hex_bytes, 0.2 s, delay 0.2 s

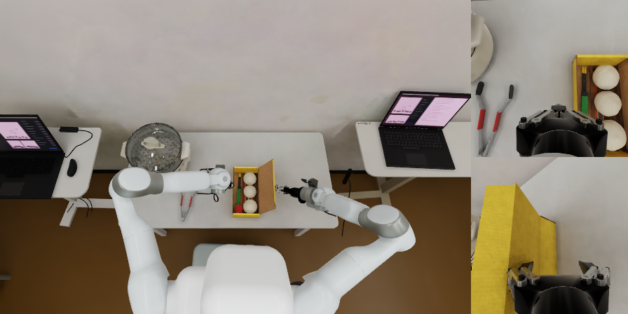R 215 1305 436, -59 71 38, 76 65 -1, 89. L -62 1260 441, 0 96 29, 100 0 -1, 0. Camera 1413, 0 90 43, 100 0 0

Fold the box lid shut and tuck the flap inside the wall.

7DF77A87E8008017F5000800800800800800800FFF
